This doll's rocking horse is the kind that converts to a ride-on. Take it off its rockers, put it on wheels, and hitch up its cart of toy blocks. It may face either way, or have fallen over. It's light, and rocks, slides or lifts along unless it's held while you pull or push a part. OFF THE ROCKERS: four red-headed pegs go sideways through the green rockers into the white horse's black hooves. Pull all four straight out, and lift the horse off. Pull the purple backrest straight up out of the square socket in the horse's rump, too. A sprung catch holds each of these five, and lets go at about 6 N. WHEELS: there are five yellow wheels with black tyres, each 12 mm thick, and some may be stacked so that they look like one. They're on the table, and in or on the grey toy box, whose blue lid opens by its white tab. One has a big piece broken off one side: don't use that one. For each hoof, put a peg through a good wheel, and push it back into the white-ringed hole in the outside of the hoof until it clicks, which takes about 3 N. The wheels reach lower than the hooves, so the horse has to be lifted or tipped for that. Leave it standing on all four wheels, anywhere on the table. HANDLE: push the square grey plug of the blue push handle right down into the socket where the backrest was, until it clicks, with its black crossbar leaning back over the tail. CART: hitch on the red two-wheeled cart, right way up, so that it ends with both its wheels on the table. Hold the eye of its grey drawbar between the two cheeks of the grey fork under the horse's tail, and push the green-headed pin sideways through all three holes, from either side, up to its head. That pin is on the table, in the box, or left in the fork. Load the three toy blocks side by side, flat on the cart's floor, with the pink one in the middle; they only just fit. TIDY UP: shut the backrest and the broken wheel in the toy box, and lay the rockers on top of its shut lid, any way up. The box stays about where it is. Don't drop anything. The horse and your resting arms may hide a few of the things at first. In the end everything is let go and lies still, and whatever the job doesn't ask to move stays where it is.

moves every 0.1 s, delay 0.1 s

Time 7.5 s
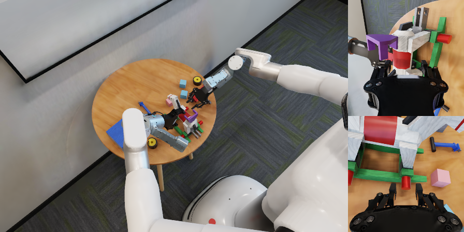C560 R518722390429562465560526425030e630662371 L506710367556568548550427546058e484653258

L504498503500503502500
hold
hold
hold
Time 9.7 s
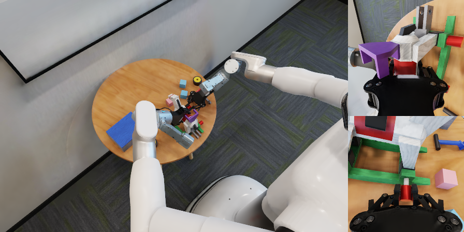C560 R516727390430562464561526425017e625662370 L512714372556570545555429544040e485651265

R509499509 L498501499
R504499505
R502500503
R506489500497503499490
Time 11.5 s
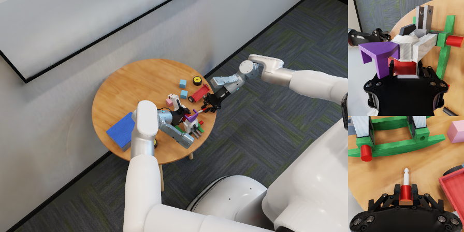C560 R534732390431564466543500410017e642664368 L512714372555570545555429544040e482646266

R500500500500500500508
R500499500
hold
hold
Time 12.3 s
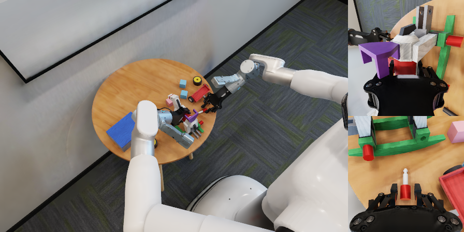C560 R536731390431564466544500410026e643664368 L511714372555570545555429544040e482646266

R499480468500488500500
R489483460500487500500
R487488463500489500500
R489493471500492500500
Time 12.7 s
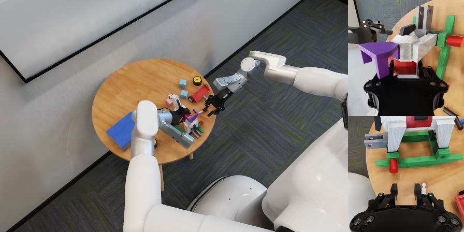C560 R535724379437564457556499417026e645662369 L511714372555570545555429544040e482646266

R492495480500494500500
R496497491500497500500e497496504
R498498497e499495504
hold
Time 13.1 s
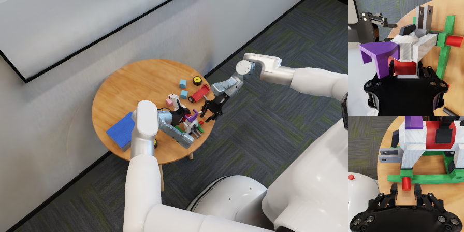C560 R532722372440564452562499421026e642662370 L511714372555570545555429544040e482646266

hold
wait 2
R496503497
R493507494
R491510492
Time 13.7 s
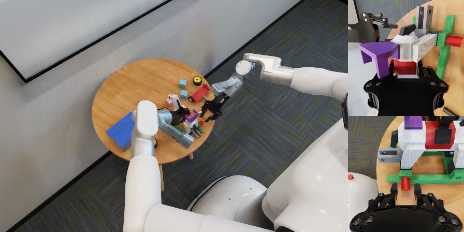C560 R531723372440564453562500421026e642662370 L511714372555570545555429544040e482646266

R492511493
R493509494
R495507495
R497505497500500500474
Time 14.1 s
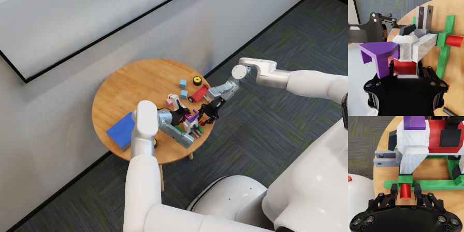C560 R528726370440564453562500421026e639663369 L511714372555570545555429544040e482646266

R499503498500500500474
R501502499500500500485
R501502499500500500485
R501502500500500500485
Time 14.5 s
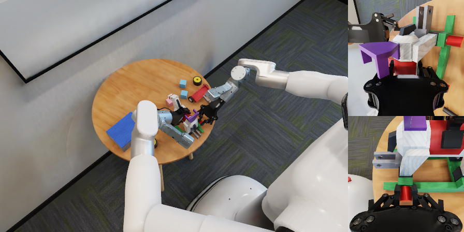C560 R528726369439564452562500421015e638664369 L511714372555570545555429544040e482646266

R506502503
R510502507
R516502512
R518502514e510491506
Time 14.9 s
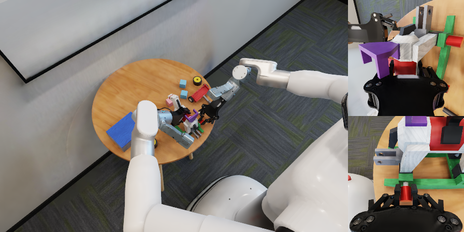C560 R530726371439564452562501422015e640663369 L512714372555570545555429544040e482646266

R515502511e508492506
R511503509
R505501504
R502501502
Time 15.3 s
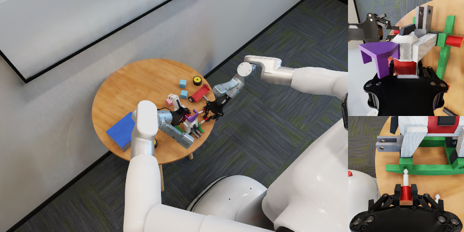C560 R535727374439564453562500421015e643661371 L512714372555570545555429544040e482646266

R500500501500505499490
R499501502500510499490
R499501503499518500490
R498501504499525500490
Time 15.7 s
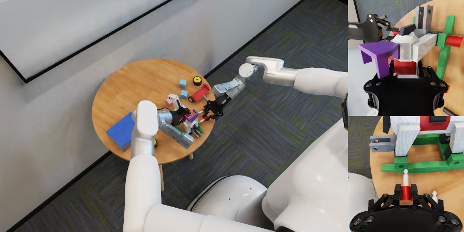C560 R534727376435564460552500415015e646661369 L512714372555570545555429544040e482646266

R500502502499527500490
R500502501499528500490
R500503501499525500490
R500502499499521500490
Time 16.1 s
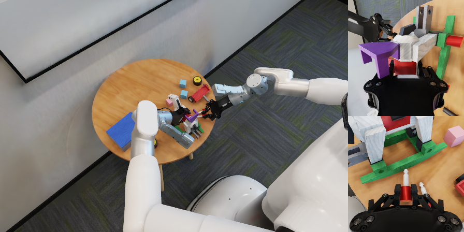C560 R532727380424564490514501401015e656665362 L512714372555570545555429544040e482646266

R499506498499516500490
R499510497498512501490
R500513498498506500490
R500513498
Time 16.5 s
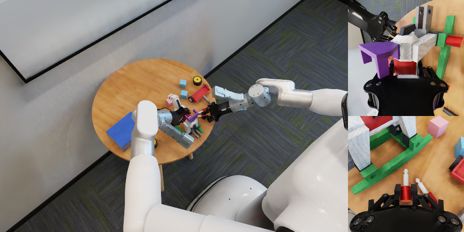C560 R532730380423564506493500400015e658670355 L512714372555570545555429544040e482646266

R500508500
R500504499
R501502499
R501502499
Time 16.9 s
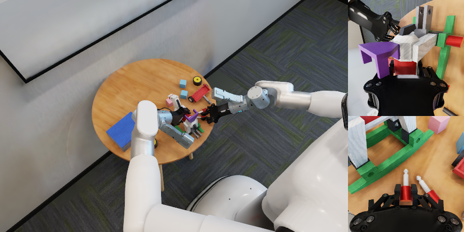C560 R532732380423564506492499400015e658671354 L512714372555570545555429544040e482646266

R501502499
R501502499
R501502499
R501502499
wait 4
R501501500500500500514 L500500500500500500514
R501501500500500500512 L500500500500500500512
R501501500500500500509 L500500500500500500510
R499498501 L502498501
R499498501 L502498501
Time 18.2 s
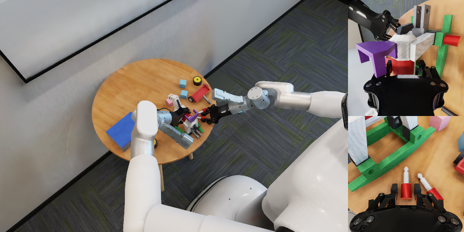C560 R532733380424564505492499400026e658671354 L511715371555571544555429544051e482646266

R499498501 L502498501
R499498501 L502499501
R506491500 L495491495
R514484500 L489484490
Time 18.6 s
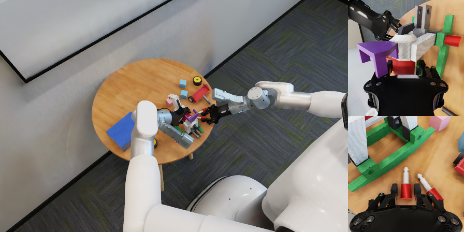C560 R533732379423564505492499400026e659670354 L511714371555570544555429544051e481645265

R512470500506492502532 L478473485500497499478
R507460500512484503532 L472465482500494497478
R494456500519476505521 L472474489496482491485
R485458499523471507505 L476487496493470484500e491489472
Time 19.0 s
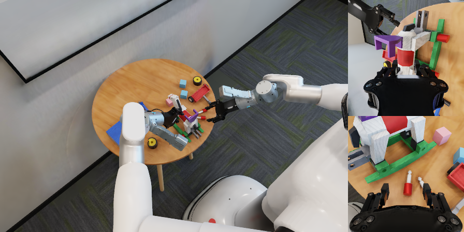C560 R536721378421562499509511401054e664664358 L503704366555568548546427550030e477641257

R482469498523469507500 L481502496488467481500e495496476
R483480501523469506500 L480510494485468480500
R483487501523470506500 L483513496484470477500
R481486500523470507500 L484516496482472475500
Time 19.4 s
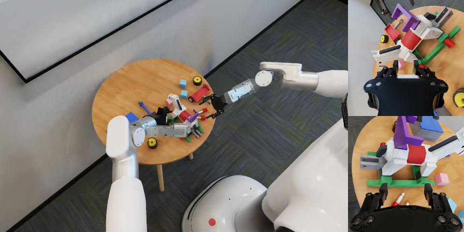C560 R530711376420558482548544424057e659658367 L494703365548563561495432574029e476640249

R481488499523470506500 L483526497481475475500
R480490500523470506500 L485533498481477474500
R480491499523469507500 L493537503486483480500
R480491499523469507500 L500536508490489486500
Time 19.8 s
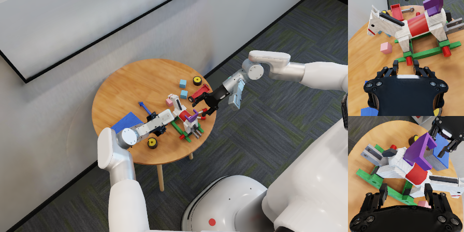C560 R524708375427560466569567472057e647656373 L488713365548562562448464577029e478644251

R481495499522471506500 L507526509495495492500
R481498498521472506500 L509516510
R483500498517477505500 L507506506
R485501498513481504500 L504502502
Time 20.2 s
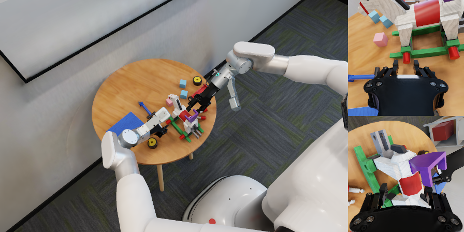C560 R518708374439567458564573524057e633653377 L489722368550562561439474575029e481648258

R489501499509487503500 L502501500
R492499499505492503500 L502501500
R495498499502496502500
R497498500
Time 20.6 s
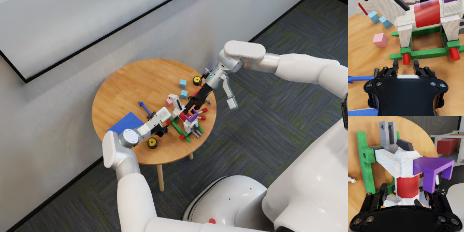C560 R515710373445571456556571543057e626653377 L489722368550562561439474575029e481649258

R498497500
R498497500
R498497500
R498497500
R498497500
R498497500
R499498500
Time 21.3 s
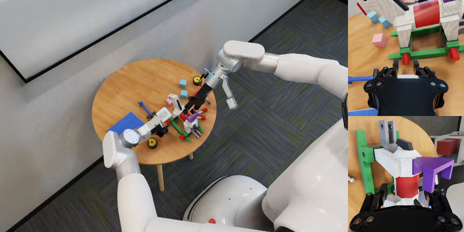C560 R514710373445571456556571543057e625653377 L490722368550562561439474575029e481649258

hold
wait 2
R496503497 L503504504
R493507495 L506507508
R492510493 L508509509
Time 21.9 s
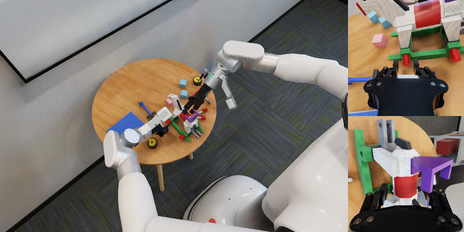C560 R513710373444570456555571544057e624653377 L490723369550561561439474575029e482649259

R493512493 L507510509
R494511493e495497501 L506508508
R496509494e496495502 L505507506
R499505499501500499460 L502504503500500500471
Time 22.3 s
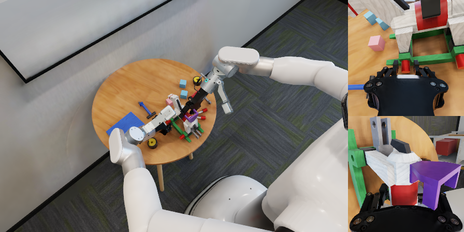C560 R510713370444570455555572543057e622653376 L494727373550561561440474575029e484651263

R499502501501500499460 L500502500500500500471
R500500500501500500460 L499500500500500500483
R500500500500500500461 L499500499500500500484
R500500500500500500461 L499500499500500500484
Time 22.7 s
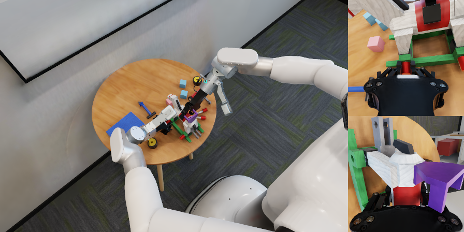C560 R510714370445571456555571544040e621653377 L494727373550561561440474575016e485651264

R500500500500500500461 L499500500500500500484
L494500496
L489500492
L483500487
L479501485
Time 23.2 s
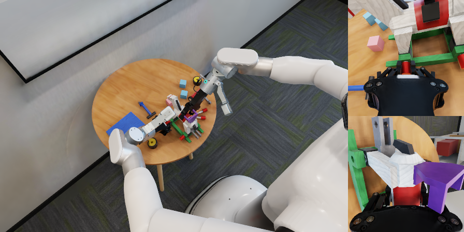C560 R510714369445570456555571544040e621653377 L493727371551561561440474576016e484651263

L482501488
Re500493504 L488500492
Re500493504 L493500496
L496500498
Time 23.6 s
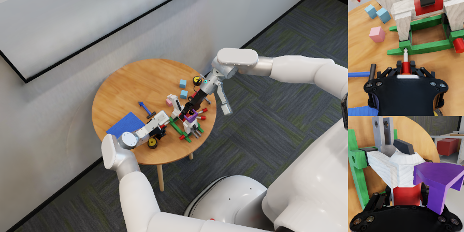C560 R510714370444570456555571544040e621652377 L487727368550561561440474576016e483650261

L499492492498498499490
L500484486497495497490
L501483467494489493490
L504487450491484490490
